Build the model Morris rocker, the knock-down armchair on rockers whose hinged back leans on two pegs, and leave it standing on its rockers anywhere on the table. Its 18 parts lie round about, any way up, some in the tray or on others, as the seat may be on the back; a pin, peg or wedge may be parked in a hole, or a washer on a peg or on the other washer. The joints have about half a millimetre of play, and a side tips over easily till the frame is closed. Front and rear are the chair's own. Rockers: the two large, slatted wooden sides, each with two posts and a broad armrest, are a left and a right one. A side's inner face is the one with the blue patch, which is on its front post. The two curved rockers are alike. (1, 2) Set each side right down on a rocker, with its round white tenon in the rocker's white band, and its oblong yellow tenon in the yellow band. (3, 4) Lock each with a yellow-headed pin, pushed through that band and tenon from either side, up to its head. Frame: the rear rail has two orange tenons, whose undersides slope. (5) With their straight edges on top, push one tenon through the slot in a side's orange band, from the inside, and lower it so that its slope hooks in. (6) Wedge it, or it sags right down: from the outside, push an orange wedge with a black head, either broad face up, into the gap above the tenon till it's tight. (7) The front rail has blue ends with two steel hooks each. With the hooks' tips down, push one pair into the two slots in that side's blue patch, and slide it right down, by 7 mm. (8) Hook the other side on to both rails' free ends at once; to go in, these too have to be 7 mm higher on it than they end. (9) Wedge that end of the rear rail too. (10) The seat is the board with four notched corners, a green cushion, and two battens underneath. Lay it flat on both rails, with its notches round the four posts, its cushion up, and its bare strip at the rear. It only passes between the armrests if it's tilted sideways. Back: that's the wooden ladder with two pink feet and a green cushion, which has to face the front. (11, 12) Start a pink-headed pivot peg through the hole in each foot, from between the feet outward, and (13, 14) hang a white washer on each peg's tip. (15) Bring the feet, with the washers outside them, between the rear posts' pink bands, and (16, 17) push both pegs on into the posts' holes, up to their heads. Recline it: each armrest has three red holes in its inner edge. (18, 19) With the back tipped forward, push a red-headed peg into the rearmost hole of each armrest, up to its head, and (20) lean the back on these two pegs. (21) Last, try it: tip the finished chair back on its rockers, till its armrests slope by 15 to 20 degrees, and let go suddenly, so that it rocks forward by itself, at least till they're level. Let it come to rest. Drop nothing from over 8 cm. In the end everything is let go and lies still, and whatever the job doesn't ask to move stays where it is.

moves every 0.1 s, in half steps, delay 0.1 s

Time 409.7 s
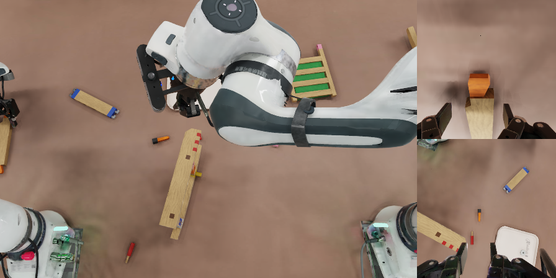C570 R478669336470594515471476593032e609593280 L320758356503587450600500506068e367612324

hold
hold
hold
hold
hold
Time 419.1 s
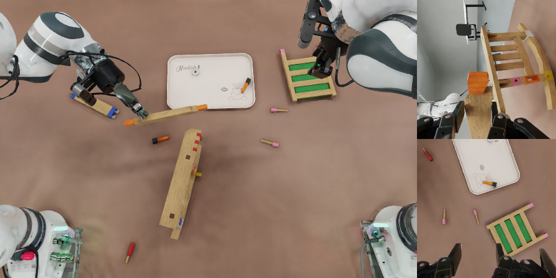C570 R561684365488598516527488596048e639589262 L456698336568522430491597522036e387599303

R402504465502486504500 L518460496504488490490
R400502467502486504500 L518460496504488490490
R398502469502486504500 L518460496504488490490
R398502469502486504500 L514462494504490492490
R398502467502486504500 L508466494504494494490
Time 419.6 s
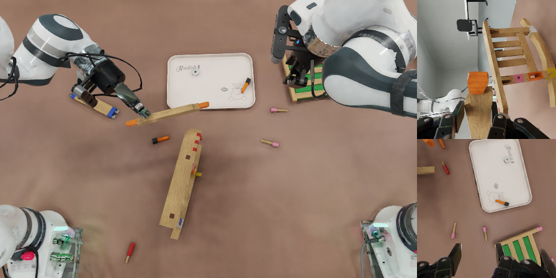C570 R544684359485597517515486598048e635589265 L458697336572520433492597521036e386598301

R400502467502486504500 L504472498504496496490
R400502467502486504500 L502482502
R398502467502486504500 L500492504
R398500467502484504500 L500502504
R398500467502484504500 L500508506
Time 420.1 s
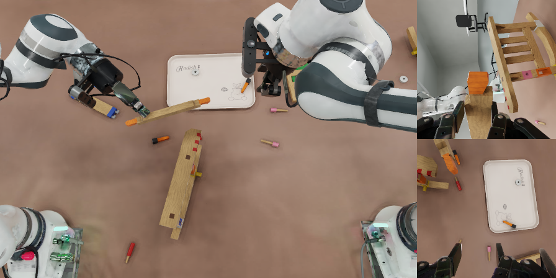C570 R526683354481597517504483599048e629589269 L458692335573520435494597523036e383596298

R398500467502484504500 L500508506
R400500469502484504500 L500508506
R400500471502484504500 L500508504
R400500471504482504500 L500508504
R402500473504482502500 L500506504
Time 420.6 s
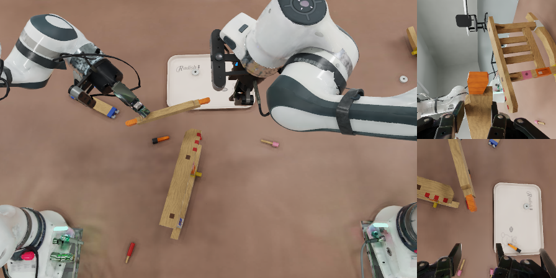C570 R508683348476596516493482598048e621590275 L458693335573520435493597523036e383596298

R402500473506482502500 L502504506
R400500473506480502500 L502500506
R402500477508480500500 L502498506
R406500479510480500500 L500496504
R416502483510482500500
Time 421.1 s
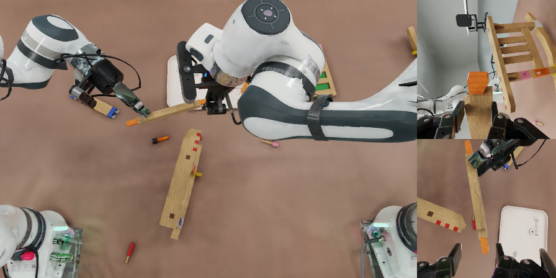C570 R490682342471595513483481597048e613592280 L458694336573521435493597523036e383596299

R426502488508484500500
R440502490508488498500
R454500496508490498500
R464500496508492498500
R472500496508494498500
